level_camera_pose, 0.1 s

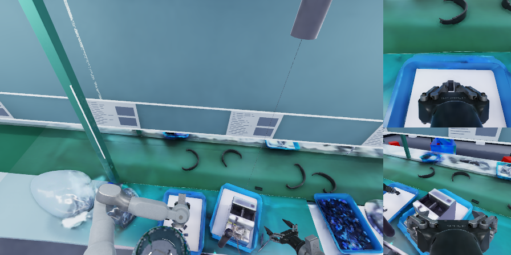R 429 996 346, -27 58 77, 95 0 33, 102. L -13 1242 548, 4 82 57, 100 1 -9, 13. Camera 1272, 2 71 70, 100 -3 0
R607749337473558577595500533102 L497810387504582557600501491013

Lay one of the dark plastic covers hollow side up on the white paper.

L497813388503580559600501492010
